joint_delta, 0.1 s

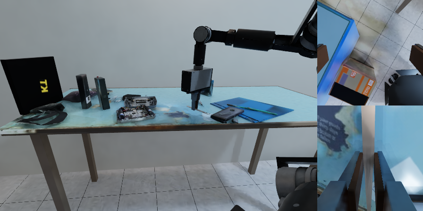R joints 56 58 -48 -71 135 97 20, 517 -524 41, 0 -1 -100, 4 -100 1, 9. L joints -37 70 -37 -70 -96 135 -57, 538 428 217, 31 -2 -95, -4 -100 1, 74. Torso joints 254. Base. Head -36 22. Camera 110 -26 291, 75 -55 -37, -59 -81 0

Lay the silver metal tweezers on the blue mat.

R504498500520496515486493 B500500501 E501500
